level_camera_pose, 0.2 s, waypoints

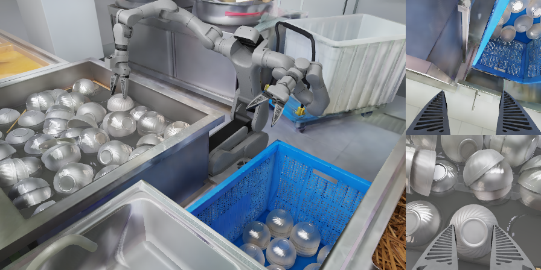R -461 747 1482, -16 95 -25, -85 0 53, 82. L 246 668 1117, -63 38 -68, 78 29 -56, 119. Camera 1484, 0 56 83, 100 0 0
R385687620484595475415500553082 L562667529437538432578529444119

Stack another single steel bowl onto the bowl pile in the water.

R385677621484595475415500553084
